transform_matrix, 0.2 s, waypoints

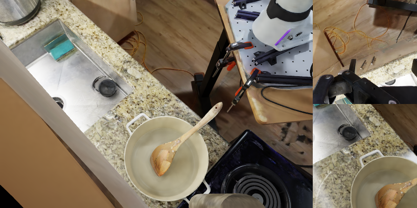R 394 -67 551, -12 -21 -97, -15 97 -19, 82. Camera 514 489 911, -6 -37 -93, -99 15 0
matrix: -0.981 -0.149 -0.122 0.394 -0.121 0.970 -0.211 -0.067 0.150 -0.192 -0.970 0.551; gripper: 0.082

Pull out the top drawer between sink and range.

matrix: -0.868 0.369 -0.332 0.388 0.352 0.929 0.113 -0.024 0.350 -0.018 -0.937 0.448
